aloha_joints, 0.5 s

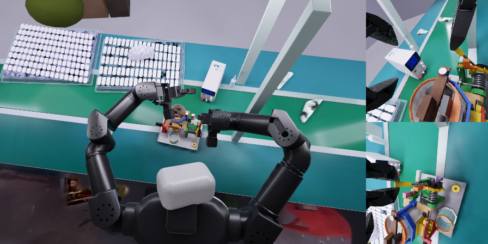R joints -120 -29 140 -108 20 -3 33, 504 -84 199, 38 19 -90, -7 98 17, 13. L joints -80 27 -86 -60 -41 -37 -21, 628 -11 232, 36 -62 -70, 7 76 -64, 75. Camera 49 -5 1389, 34 2 -94, 5 -100 0
[-1.402, 0.475, -1.508, -1.045, -0.715, -0.642, -0.358, 0.81, -2.092, -0.512, 2.443, -1.888, 0.354, -0.049, 0.580, 0.14]

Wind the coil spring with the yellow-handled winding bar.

[-1.402, 0.475, -1.508, -1.045, -0.715, -0.642, -0.358, 0.82, -2.086, -0.511, 2.448, -1.896, 0.360, -0.040, 0.580, 0.00]
